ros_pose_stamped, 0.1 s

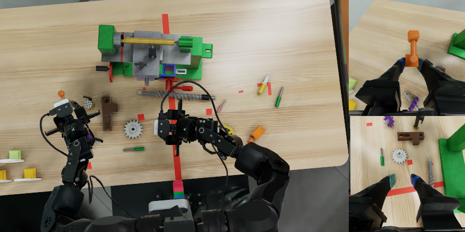R 266 39 68, 17 67 -73, 98 -15 10, 33. L 352 308 82, 73 27 -63, 31 -95 -6, 25. Camera 175 0 1470, 8 -1 -100, -9 -100 0
right_pose: {position: {x: 0.2663, y: 0.0386, z: 0.0679}, orientation: {x: -0.692, y: -0.620, z: -0.307, w: 0.206}}
right_gripper: {position: 0.0329}
left_pose: {position: {x: 0.3522, y: 0.3084, z: 0.0821}, orientation: {x: -0.894, y: -0.128, z: -0.419, w: 0.094}}
left_gripper: {position: 0.0249}

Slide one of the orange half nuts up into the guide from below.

right_pose: {position: {x: 0.2759, y: 0.0128, z: 0.0783}, orientation: {x: -0.695, y: -0.612, z: -0.325, w: 0.192}}
right_gripper: {position: 0.0341}
left_pose: {position: {x: 0.3689, y: 0.3055, z: 0.1029}, orientation: {x: -0.882, y: -0.091, z: -0.451, w: 0.102}}
left_gripper: {position: 0.0000}
